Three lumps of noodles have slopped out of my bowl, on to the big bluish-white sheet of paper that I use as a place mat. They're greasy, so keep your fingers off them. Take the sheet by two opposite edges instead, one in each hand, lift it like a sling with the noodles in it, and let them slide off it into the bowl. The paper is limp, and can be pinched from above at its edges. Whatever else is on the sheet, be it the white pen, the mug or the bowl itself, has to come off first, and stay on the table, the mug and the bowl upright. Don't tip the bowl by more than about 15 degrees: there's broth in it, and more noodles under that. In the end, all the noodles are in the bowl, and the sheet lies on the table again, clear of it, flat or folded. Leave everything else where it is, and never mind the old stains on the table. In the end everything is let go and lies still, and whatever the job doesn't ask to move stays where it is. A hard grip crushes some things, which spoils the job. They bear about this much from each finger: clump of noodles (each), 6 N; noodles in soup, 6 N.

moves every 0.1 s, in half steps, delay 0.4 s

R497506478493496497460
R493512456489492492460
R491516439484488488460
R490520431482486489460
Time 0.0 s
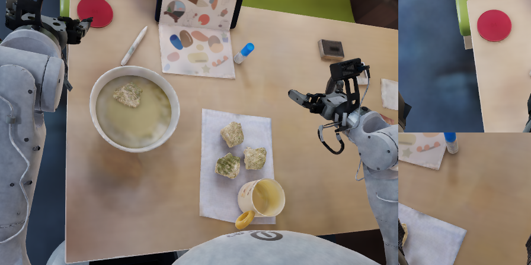C565 R634665342472560575594499535121e667639215 L486657355504556583600502494121e475651229

R491516443484488490460
R491518443484490488472
R490518435484488488487
R489516443486488490500
R491516443484488490500
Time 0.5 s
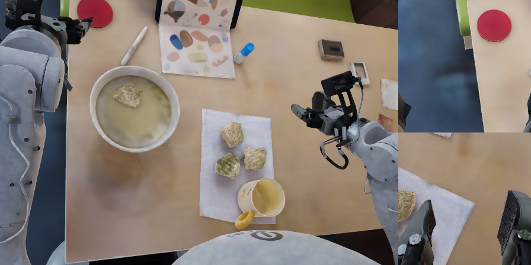C565 R632669328471571564590497544048e670635211 L486657355504556583600502494121e475651229

R490518435482488489500
R491516443484490490500
R489516441484488490500
R490518435482486489500
R491514443484488490500
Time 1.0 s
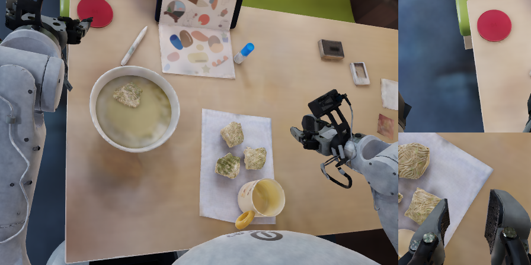C565 R629674313473583550584495553035e672631206 L486657355504556583600502494121e475651229

R491514443486488490500e524460498
R491516439484488488500e529452502
R491518441484488488500
R495510466491494493500
R494508475493496495500
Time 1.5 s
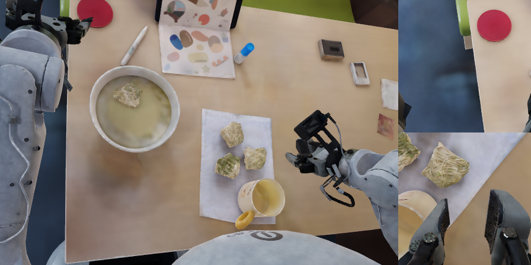C565 R626678299476591535578496562035e675626204 L486657355504556583600502494121e475651229

R496508472493494495500e520464511
R494508471491494495500e522458513
R498508474493494495500
R497506480495496497500
R497504482496496499500e511476508
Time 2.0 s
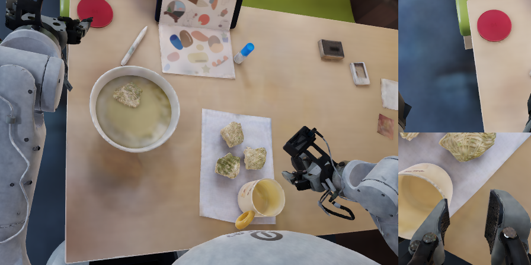C565 R625681289480595525574497567035e679619204 L486657355504556583600502494121e475651229

R498504484496496499500e514470514
R500504484495496497500
R498504484495498497500
R498502488
R499502494
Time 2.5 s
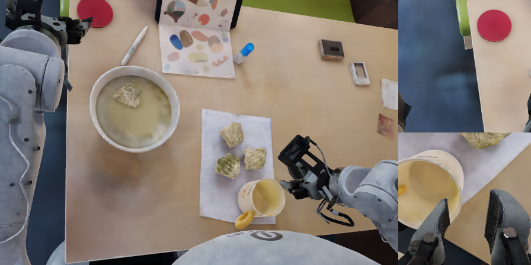C565 R624683284482596520571498570035e682614206 L486657355504556583600502494121e475651229

Re505488509
Re505488509
hold
hold
hold
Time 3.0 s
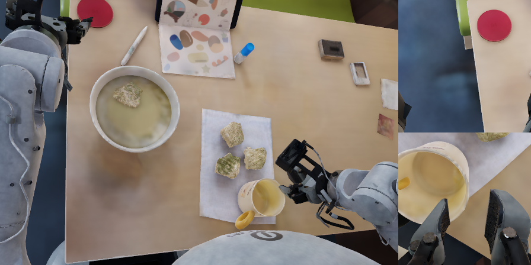C565 R624683282483597518571499571035e683611207 L486657355504556583600502494121e475651229

R492518501
R488536500
R493528497
R498524498
R500526502
R502526500
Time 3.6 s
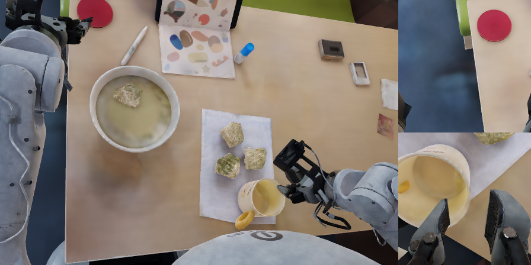C565 R623685282483597519571499571035e684610209 L486657355504556583600502494121e475651229

R502522500
R500518502
R502514502
R502514502
R502514502
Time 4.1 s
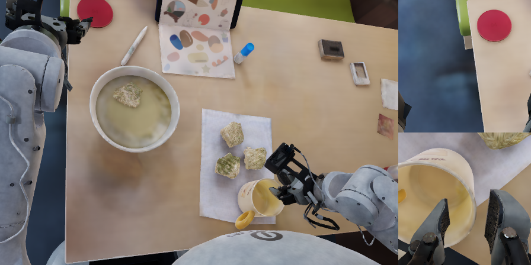C565 R622692282483597518571499571035e685608214 L486657355504556583600502494121e475651229

R502514500
R502508502
Re504492512
hold
hold
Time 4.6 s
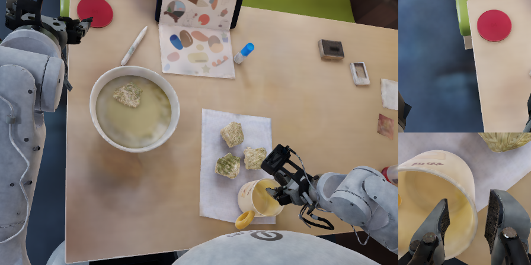C565 R622696282483597518571499571035e685607217 L486657355504556583600502494121e475651229

R502500500500500498464
R502500500500500500464
R500500500500498500478
hold
hold
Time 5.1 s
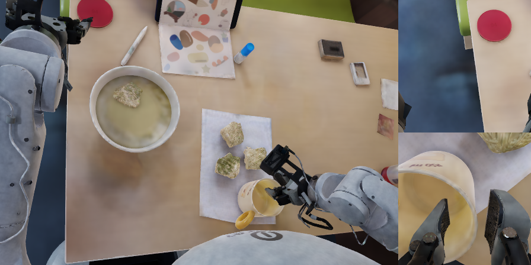C565 R622696282484597518571499571022e686606218 L486657355504556583600502494121e475651229

hold
hold
hold
hold
hold
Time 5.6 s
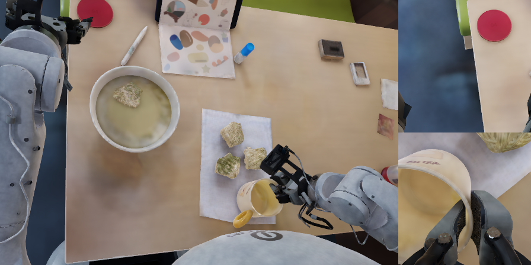C565 R622696282484597518570498571004e685607216 L486657355504556583600502494121e475651229

R500472500
R500446500
R527438508
R560442511
R579468514
R577490517
R579502512
R548502509
R548502507500502500497e500490488
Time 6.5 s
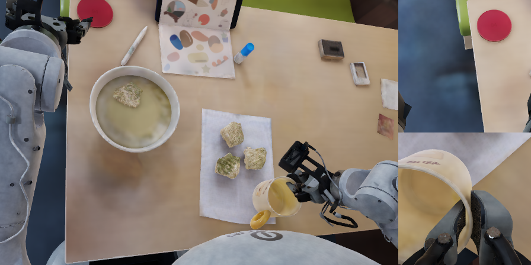C565 R631684283483597518569499573004e683609205 L486657355504556583600502494121e475651229

R560500509e500488488
R580502510
R548500507
R548500507
R560500509502498500497
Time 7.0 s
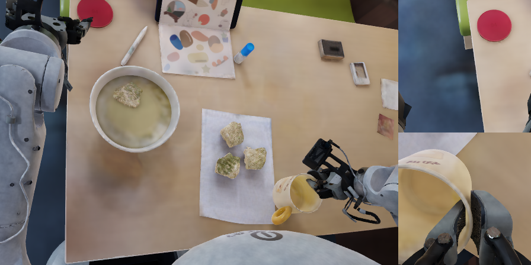C565 R646685285483597517568499573004e681610198 L486657355504556583600502494121e475651229

R579502512
R548502507
R548500507
R562500509
R579500512
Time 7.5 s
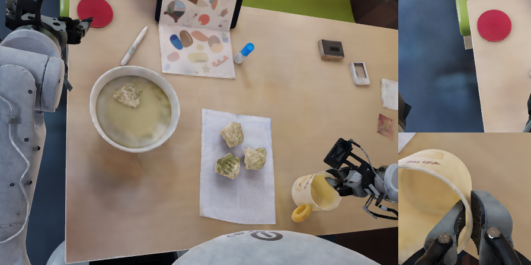C565 R661685287483597517568499574004e680609196 L486657355504556583600502494121e475651229

R548498511e510486513
R548500511e510482515
R560504509500498500497
R570504508
R548500509
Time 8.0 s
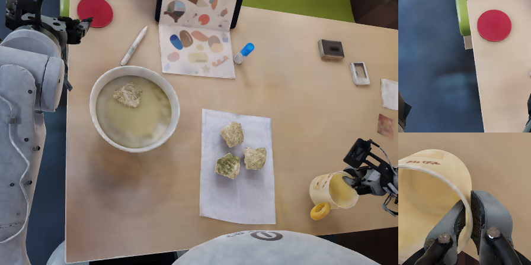C565 R674686288483597518569499573004e681608197 L486657355504556583600502494121e475651229

R529514508
R517524508e509484517
R510528502e511480519
R510524499
R510520499
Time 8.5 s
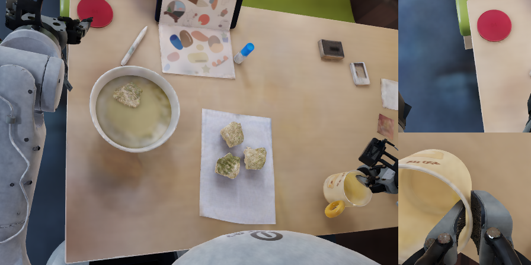C565 R686688290483597518568499573004e683606201 L486657355504556583600502494121e475651229

R509514503
R507510505
R507510503e508480515
R507510503e508478515
R508512499
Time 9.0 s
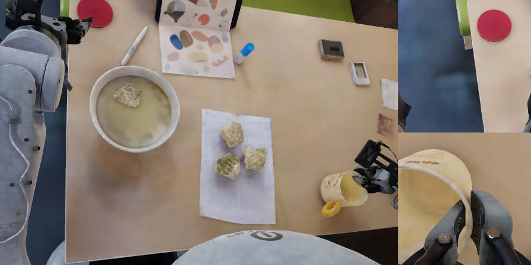C565 R688694290483597517568499573004e684603204 L486657355504556583600502494121e475651229

R506506499
hold
hold
hold
hold
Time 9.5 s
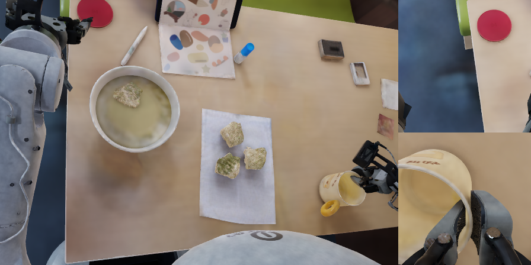C565 R689697290483597517568499573004e685601206 L486657355504556583600502494121e475651229

R502500502500500500525
R502504502500500500525
R500504500500500500518
hold
R500474498
R500446498
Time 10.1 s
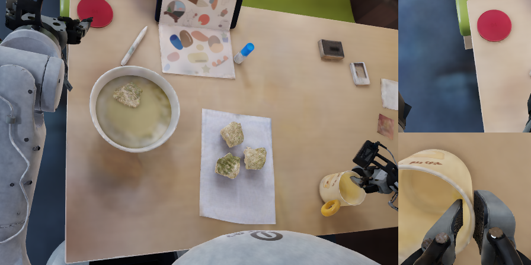C565 R689696291483597518568499573024e685601206 L486657355504556583600502494121e475651229

R483428511500496498500
R466424519497490496500
R448458528495486497500
R438496534495484497500
R434516530493482497500
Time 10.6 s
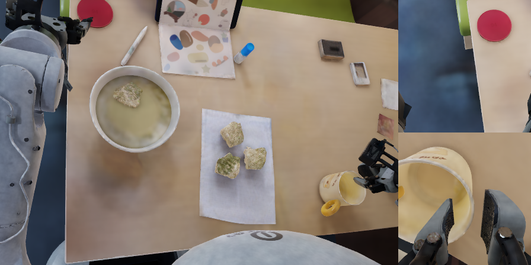C565 R688688291483597517568499574027e685600206 L486657355504556583600502494121e475651229

R458512516496488499500
R458510516495488497500
R447514524493486497500
R432514530493482497500
R460512516495490497500
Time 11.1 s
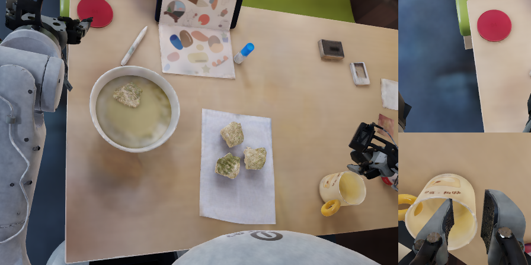C565 R675684299484598511558500582027e687597214 L486657355504556583600502494121e475651229

R460512516495490497500
R447514524493486497500
R434514530493482497500
R462512518495490497500
R464512516495490497500
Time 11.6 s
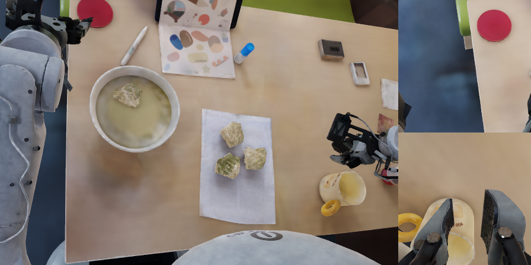C565 R663686305486599506550501587027e687595227 L486657355504556583600502494121e475651229

R451516524493488497500
R436516532493482497500e470468594
R464512518495490497500e477474562
R471506521497490494500
R454512527495486495500
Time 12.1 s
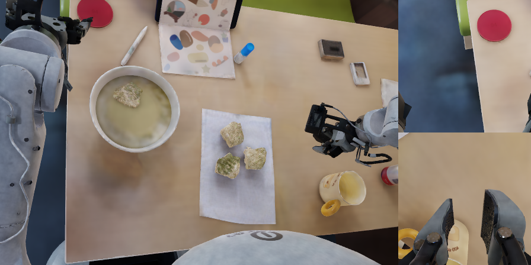C565 R649689312488599500539504592027e685591243 L486657355504556583600502494121e475651229

R436514532493482495500
R463510520495490497500
R463510520497490496500
R451514526495488497500e443484567
R436514534493484497500e427482578
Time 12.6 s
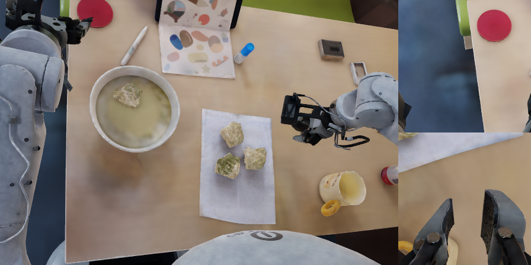C565 R635692318491599495528508596027e676586261 L486657355504556583600502494121e475651229

R469510523497490494500
R467510521497490494500
R453514525493488495500
R440514531495484497500
R463512522497490496500e441492537
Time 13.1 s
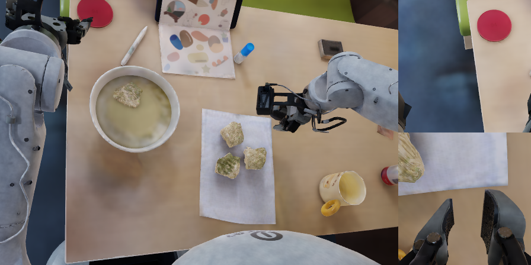C565 R623694325494599491518510598027e663584276 L486657355504556583600502494121e475651229

R470510515498492498500e444488531
R478506517497492496500
R476506518497494496500
R480508513497494496500
R483506511498494498500e462496516
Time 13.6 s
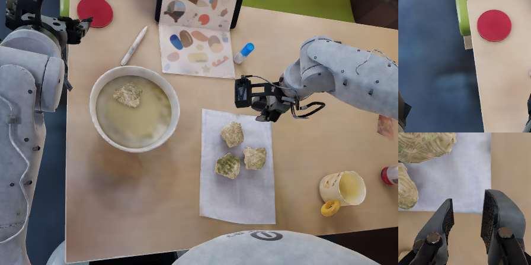C565 R612697330497599486509514599027e651585285 L486657355504556583600502494121e475651229

R487504508e464490514
R493502509499496496500
R493502509
R491504507
R493504505500498498500
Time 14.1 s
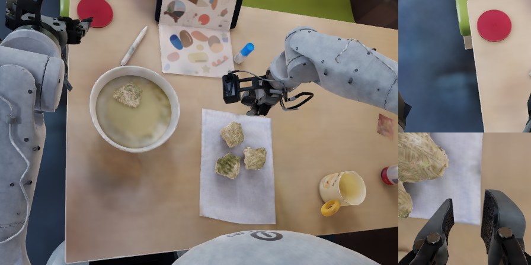C565 R606699333499599484504516599027e641584290 L486657355504556583600502494121e475651229

R494504503e475492508
Re479490505
R507500503
R505498503
hold
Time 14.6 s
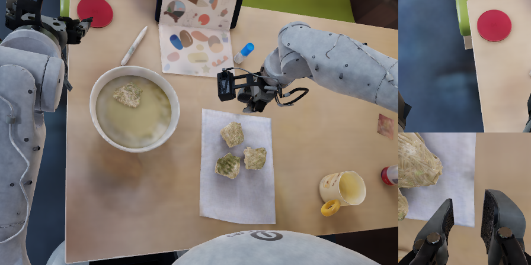C565 R603699334500599484502516599027e637584291 L486657355504556583600502494121e475651229

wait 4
R500506498498498500500
R500512498
R499514496498500500500
R499514496496500501500
R499516496e479504505
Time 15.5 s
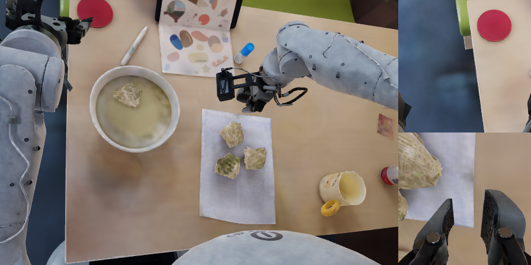C565 R604699335501599484502516599027e634583292 L486657355504556583600502494121e475651229

R499516496498502500500e477500506
R504512497
R502512500498500498500
R499514496
R499516496
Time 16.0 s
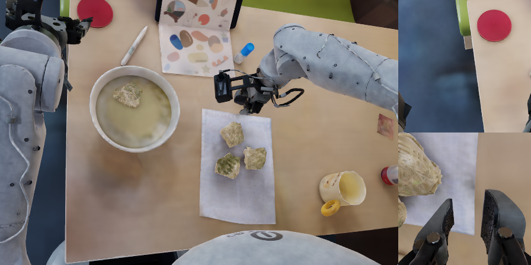C565 R603703334500598481502519598027e632585292 L486657355504556583600502494121e475651229

R502516498
R502516498e482502503
R500516498e478500503
R502514500
R502512500
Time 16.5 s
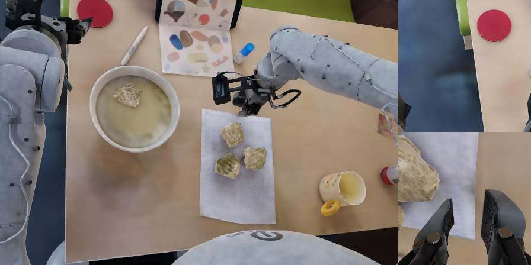C565 R604706334501598480502520598027e629587293 L486657355504556583600502494121e475651229

R501512496
R502510498
R500510500
R500510500e482500503
R500510498e480498503
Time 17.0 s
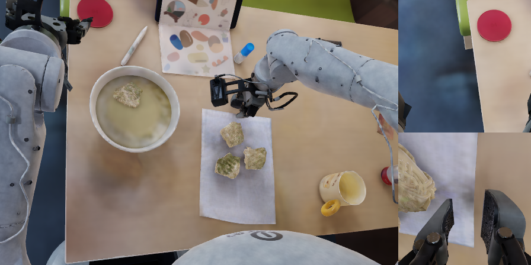C565 R603709333501598480502520598027e626588294 L486657355504556583600502494121e475651229

R504506499
R502506500
R500508498
R500510498
R500500500
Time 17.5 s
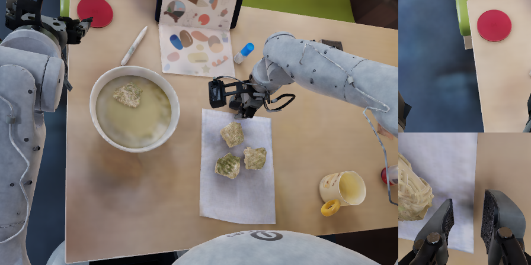C565 R604711333501598480502520598027e624589294 L486657355504556583600502494121e475651229

R500500500
hold
hold
hold
hold
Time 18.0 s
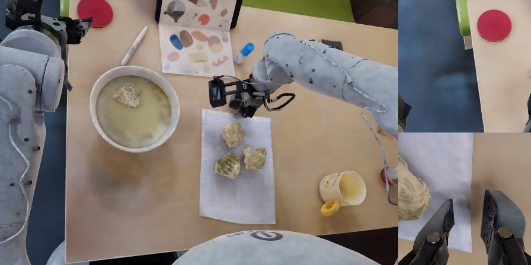C565 R603711334501598480502520598027e624589294 L486657355504556583600502494121e475651229

R500502498500500500473
R499504496500500500473
R500502498500500500485
R500502498500500500492
R500502498500500500492
R500500498500500500492
R508498499500504500492 L509502493490502501460
R516496500500510500492 L518502485480502503460
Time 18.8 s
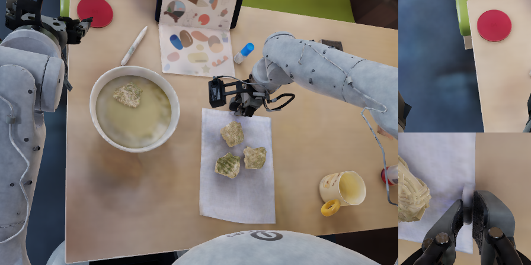C565 R603711334501598481502519598008e624589294 L486657355504556583600502494121e475651229

R529496502500516500492 L532494481474504504460
R537494503500518500492 L539494476468504505460
R539494502500520500492 L541492476466504505460
R539496502500520500492 L541494478464504505465
R538498500500520498492e514490498 L539496478464504505481e352378579
R538498500502520498492e514490498 L524498474465506511492
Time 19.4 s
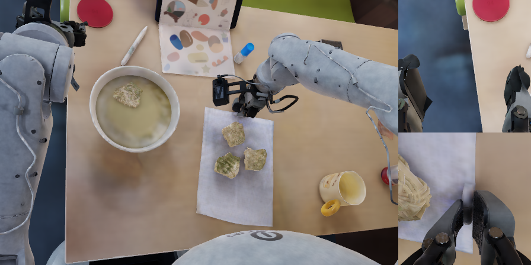C565 R608711333499598480511520597008e627588293 L491659350504572569600503491063e471646236

R538498500502520498492 L515498476466506515500
R536498499500520500492 L525496476465506511500e459364579
R538498496500520500492 L523494478465504511500e487372573
R536498497502520500492 L519494481465504511500
R536498495500520500492 L523496480465504509500
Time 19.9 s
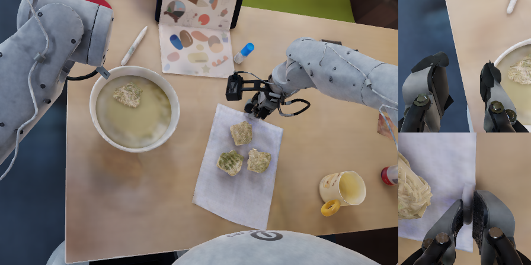C565 R617710333496598481528520594008e632587292 L503660342505591541599501486029e455624254

R535498493500520500492 L529498479465504509500
R535500493500520498492 L529500477467502509500
R535498491500520498492 L529500477469502509500
R529498494502518500492 L536506472482494505500
R525498494500514500492 L546508469498486498500
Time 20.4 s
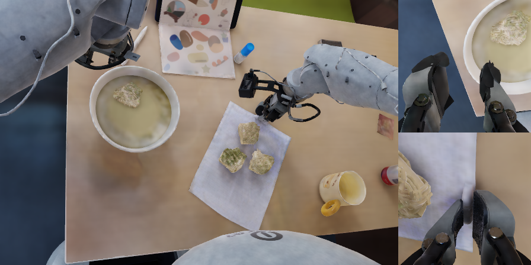C565 R625710331492598482544520587008e638586291 L512662333501600507598500481029e455599269

R521498495500514500492 L556512457503484493500e496490499
R516498498500508500492 L538510468501490496500e498480500
R518498495500508500492 L530510471502492498500
R519498495502512500492e504490497 L545512465503486495500
R523498492502514500492e506490497 L559518451501486492500
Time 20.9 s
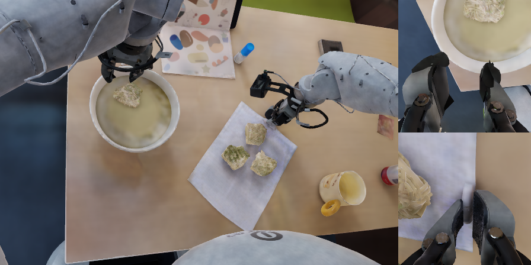C565 R632710329490598483556520580008e643584289 L525664325503600493599497490029e463590276

R516498496500508498492 L541512465499492494500e502504500
R514498496500508498492 L539512466499490494500e514444510
R518498495500512500492 L546514467503486495500
R521498493500514500492 L548516458506484497500e536412513
R518500495500508500492 L528512470504488501500e529440508
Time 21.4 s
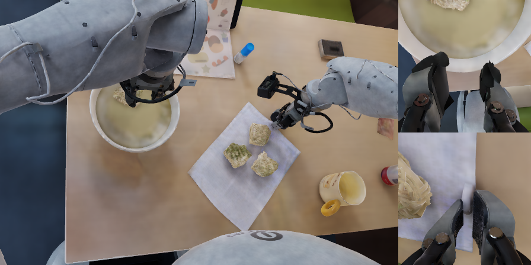C565 R635710327488598484563520575008e645583288 L535667317507600495600493500029e464588276

R515498494500508500492 L530514469504488501500e526466508
R517498493502512500492 L545516465504486497500
R519498491502514500492 L552518456501486496500
R513498494500508500492 L534512469499492496500
R513498494500508500492 L535516466501492496500
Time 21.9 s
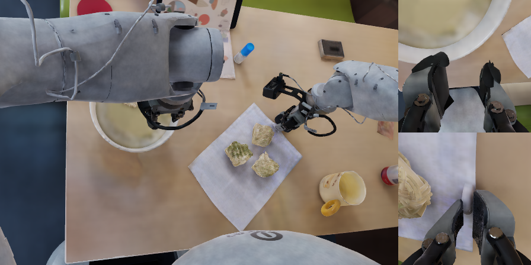C565 R639710325487598485569520570008e647582287 L546670309513599499598488513029e468577278

R515498494500512500492 L549522462503486493500e524512509
R519500491500514500492 L559528447499486492500e534510511
R513500494500508498492 L532520469501492496500
R513498494500508498492 L530526471502492498500
R515498492500512500492 L541536465503486495500e544504512
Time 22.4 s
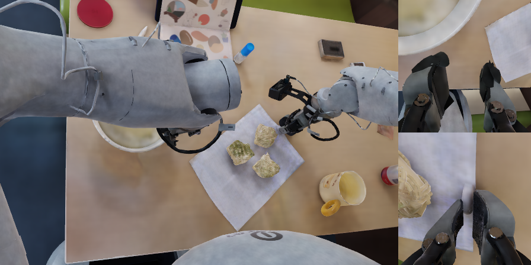C565 R642710323485598486575520563008e650581285 L557674301518598502595482525029e473579280

R519498489500514500492 L552542454501486496500e554506512
R513498492500510500492 L524528472502492500500
R506498499 L526530474502492498500
R504500501 L536542468504486497500e539532506
L542548459501488496500e547540503
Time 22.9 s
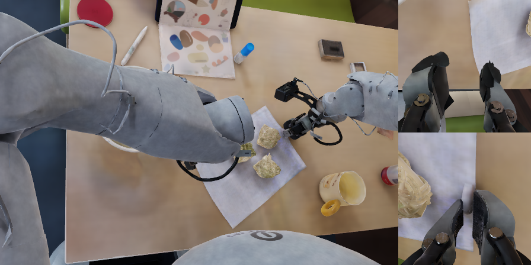C565 R646710321485598487581520555008e653581284 L568681293521597507591478536029e482582282

L526536474502492498500
L521530479502492500500
L521528481502492498500
L521526479500494498500
L514522486500494500500
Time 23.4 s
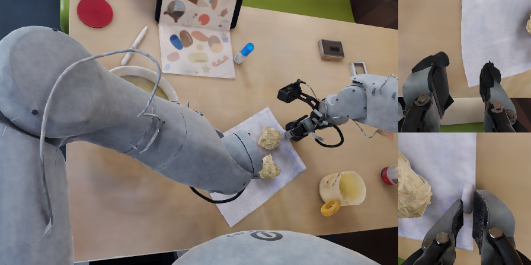C565 R647710320484598487582520554008e654580283 L576689286523596512586474544029e491588283

L514518488500494498500
Re493496505 L510516488
Re491496505 L507514491500496500500
L507512493
L509510493502496500500
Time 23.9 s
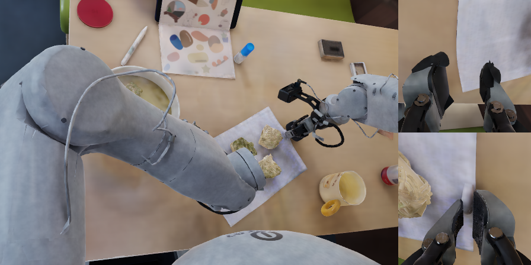C565 R647710320484598488582520554008e654580283 L580694283524596515583472548029e495594283

L509510493
L505510491
L501506496
hold
hold
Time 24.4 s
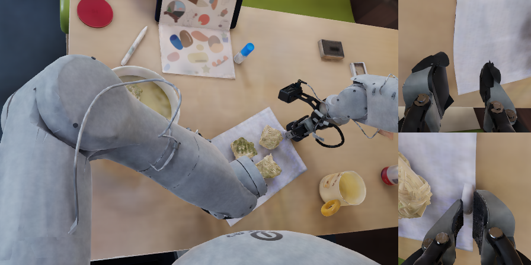C565 R647710320484598488582520554008e653580283 L582696281524596517581471550029e498597282

hold
L500508500
L502514500
L504514497
L504512497
L504514497
L504512499
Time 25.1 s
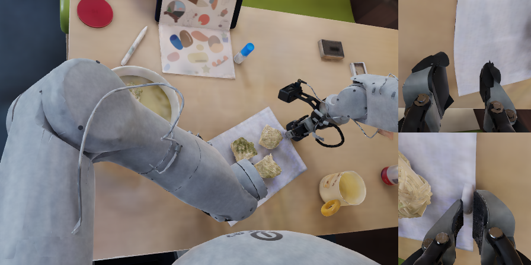C565 R647710320484598488582520554008e653580284 L583698281524596517581471551029e499598282

L504512497
L504514499
L502514498e497520494
L500514500e495520495
L502514500
